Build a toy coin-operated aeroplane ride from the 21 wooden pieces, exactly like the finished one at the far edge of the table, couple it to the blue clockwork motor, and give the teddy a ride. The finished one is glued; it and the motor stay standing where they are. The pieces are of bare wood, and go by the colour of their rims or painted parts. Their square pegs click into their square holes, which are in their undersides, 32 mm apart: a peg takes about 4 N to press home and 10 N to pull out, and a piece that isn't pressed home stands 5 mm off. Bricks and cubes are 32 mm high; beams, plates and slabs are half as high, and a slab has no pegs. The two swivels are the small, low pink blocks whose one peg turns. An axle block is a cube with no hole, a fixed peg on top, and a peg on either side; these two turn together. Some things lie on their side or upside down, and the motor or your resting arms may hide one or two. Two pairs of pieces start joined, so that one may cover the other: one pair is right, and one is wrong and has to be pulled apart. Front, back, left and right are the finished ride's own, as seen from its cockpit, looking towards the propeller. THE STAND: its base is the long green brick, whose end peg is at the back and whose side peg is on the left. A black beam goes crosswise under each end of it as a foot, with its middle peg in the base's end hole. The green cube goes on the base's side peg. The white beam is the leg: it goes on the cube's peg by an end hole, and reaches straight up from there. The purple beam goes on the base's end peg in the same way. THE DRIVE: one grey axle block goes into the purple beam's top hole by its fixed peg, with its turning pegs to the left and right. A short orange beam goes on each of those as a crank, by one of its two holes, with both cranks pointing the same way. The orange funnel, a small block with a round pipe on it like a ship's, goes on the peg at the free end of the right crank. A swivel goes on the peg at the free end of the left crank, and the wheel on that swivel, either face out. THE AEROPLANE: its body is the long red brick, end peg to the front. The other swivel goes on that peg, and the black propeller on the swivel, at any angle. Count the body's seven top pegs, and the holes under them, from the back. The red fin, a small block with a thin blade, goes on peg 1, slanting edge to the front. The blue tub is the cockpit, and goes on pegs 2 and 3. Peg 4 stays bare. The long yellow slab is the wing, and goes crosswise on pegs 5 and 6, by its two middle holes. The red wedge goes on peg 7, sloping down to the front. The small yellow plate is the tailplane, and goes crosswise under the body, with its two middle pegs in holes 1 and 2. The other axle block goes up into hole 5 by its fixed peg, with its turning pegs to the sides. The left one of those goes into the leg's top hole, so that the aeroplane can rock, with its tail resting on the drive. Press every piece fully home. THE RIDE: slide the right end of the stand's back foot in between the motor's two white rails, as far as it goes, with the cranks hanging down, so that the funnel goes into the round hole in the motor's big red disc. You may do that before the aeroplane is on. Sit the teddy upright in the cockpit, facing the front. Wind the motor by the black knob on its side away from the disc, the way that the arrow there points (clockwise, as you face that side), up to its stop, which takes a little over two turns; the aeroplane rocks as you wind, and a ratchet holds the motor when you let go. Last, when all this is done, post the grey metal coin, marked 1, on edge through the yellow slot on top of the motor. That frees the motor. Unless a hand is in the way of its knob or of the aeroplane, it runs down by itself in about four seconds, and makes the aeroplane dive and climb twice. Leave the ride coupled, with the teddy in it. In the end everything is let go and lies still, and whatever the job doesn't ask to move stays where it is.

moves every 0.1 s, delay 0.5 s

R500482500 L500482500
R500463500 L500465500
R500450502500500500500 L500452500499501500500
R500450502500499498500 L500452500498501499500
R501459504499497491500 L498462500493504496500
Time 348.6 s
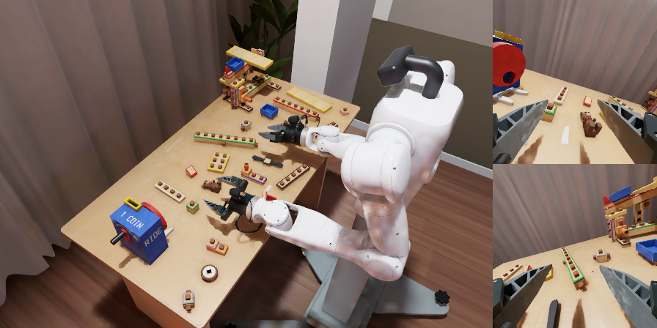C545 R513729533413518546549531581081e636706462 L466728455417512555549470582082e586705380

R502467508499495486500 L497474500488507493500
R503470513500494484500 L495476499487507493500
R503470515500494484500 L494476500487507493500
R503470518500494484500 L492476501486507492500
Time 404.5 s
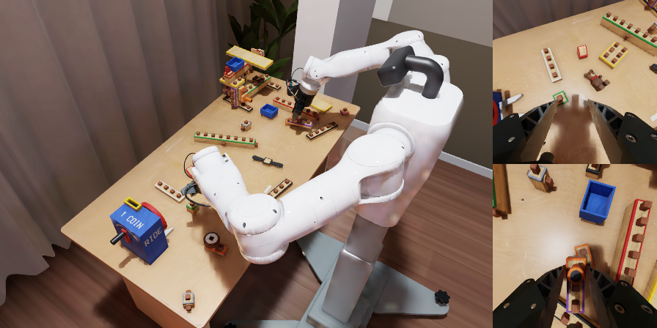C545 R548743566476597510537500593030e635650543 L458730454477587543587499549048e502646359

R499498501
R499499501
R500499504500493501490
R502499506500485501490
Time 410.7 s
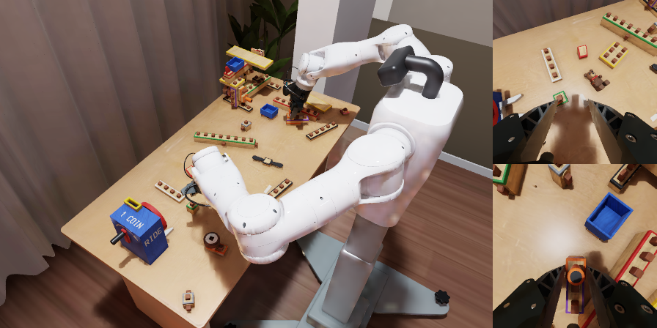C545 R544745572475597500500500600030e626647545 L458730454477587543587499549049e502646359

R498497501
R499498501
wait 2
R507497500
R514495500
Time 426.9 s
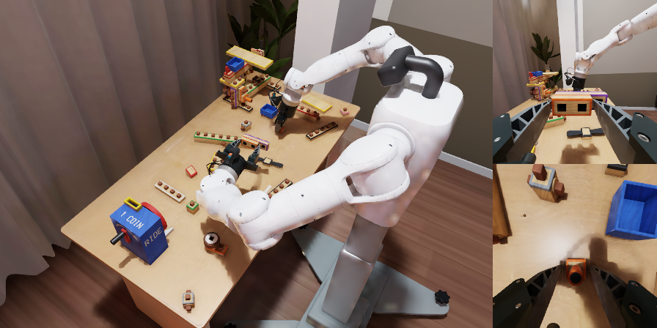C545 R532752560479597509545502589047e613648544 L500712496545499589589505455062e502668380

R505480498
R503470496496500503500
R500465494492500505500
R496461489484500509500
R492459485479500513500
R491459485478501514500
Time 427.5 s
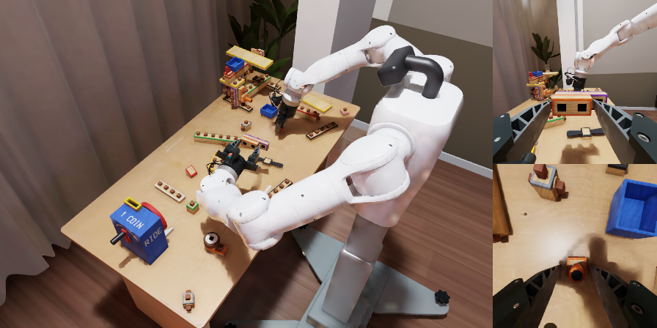C545 R533751559480597509545501589048e614647544 L500712496545499589589505455062e502668380

R491460485477501513500e514491500
R488463480477501513500e508494500
R487466478478501513500
R486473471477500513500
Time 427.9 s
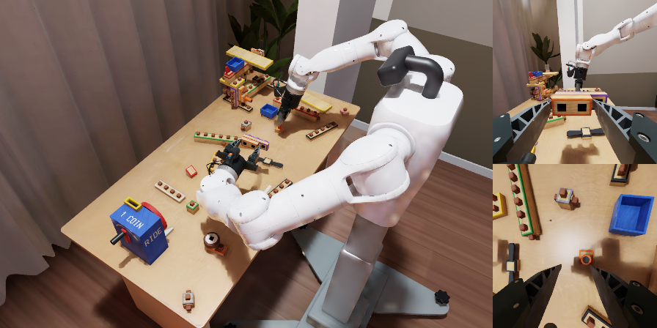C545 R532738553471595492543521588048e622643545 L500712496545499589589505455062e502668380

R484479468476500513500
R483488464476500513500
R482494461476500513500
R483499459476500512500
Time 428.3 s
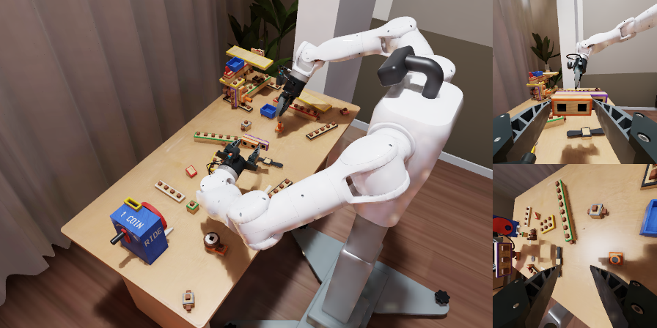C545 R527722545453580462536556574048e627641545 L500712496545499589589505455062e502668380

R482501459476499512500
R484502461478499511500
R485503464480499510500
R488502471484499508500
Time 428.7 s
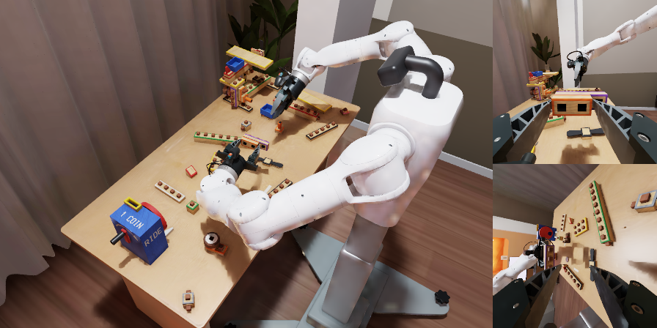C545 R520713531440551439521584550048e625645545 L500712496545499589589505455062e502668380

R489501477487500507500
R494500488493500504500
R498501495
hold
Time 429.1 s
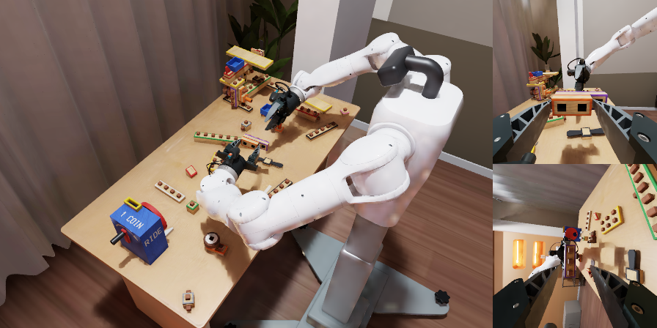C545 R513712516434518427505598520048e618655543 L500712496545499589589505455062e502668380

R499498500
R499497500
R500497500
hold
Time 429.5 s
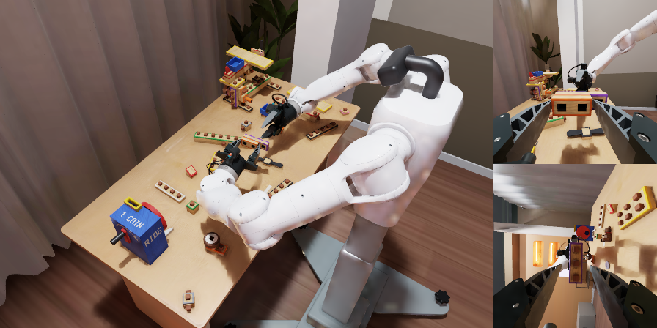C545 R510712508433503426497600506048e612662540 L500712496545499589589505455062e502668380

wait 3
R495500494
R489500488
R486501483501499499500
R486502482
R486500484
R487500484
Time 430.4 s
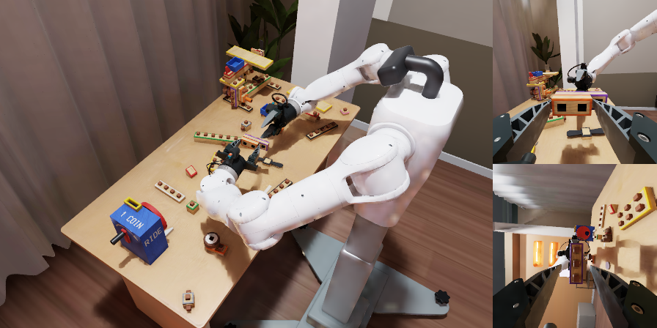C545 R509712508433502426497600506048e612662540 L500712496545499589589505455062e502668380

R490501487
R492501489
R495501494
R498501497
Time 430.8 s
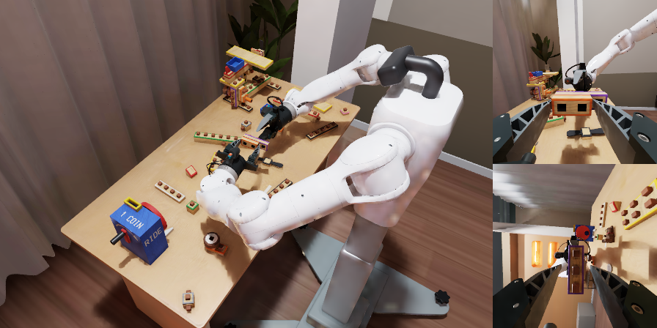C545 R504712503434504425498600507048e609662540 L500712496545499589589505455062e502668380

R499502499500500500460
R499502499500500500460
R500501499500501500464
R500500499500500500470
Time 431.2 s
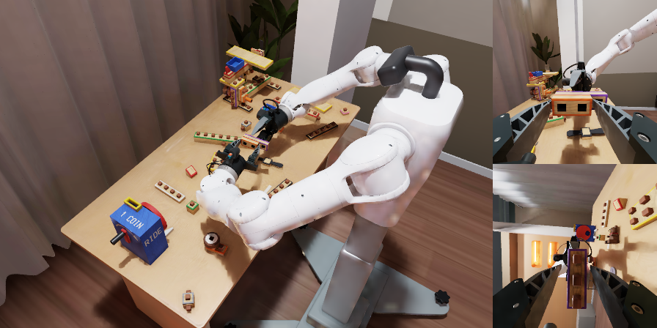C545 R501712498434503425498600507048e607663539 L500712496545499589589505455062e502668380

R500499499500500500470
R500499500500500500470
hold
hold
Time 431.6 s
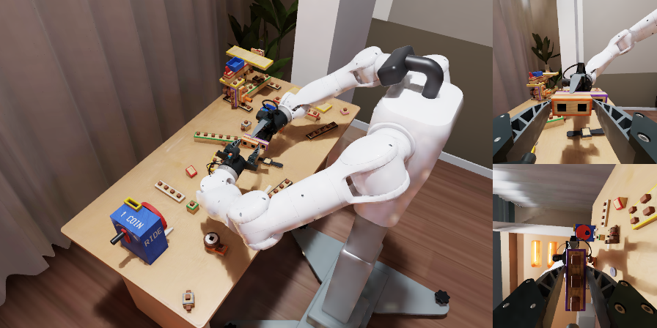C545 R500713498434504425498600507031e606663538 L500712496545499589589505455062e502668380

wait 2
R501499502
R502499504
R502498505
R503499507
R503499509
R503499510
R504499513 L498501498
R504499515 L497501498
R504500518 L495502498
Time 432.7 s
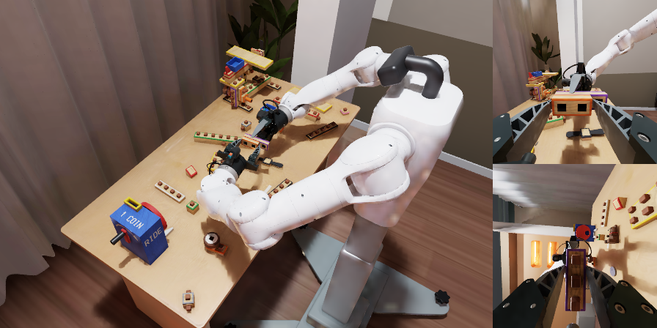C545 R501713498434504425498600507030e607663539 L500712496545499589589505455062e502668380

R504500520 L494502497
R503501519 L493503496
R503502520501503500490 L492503496
R504502522501503500490 L491504496
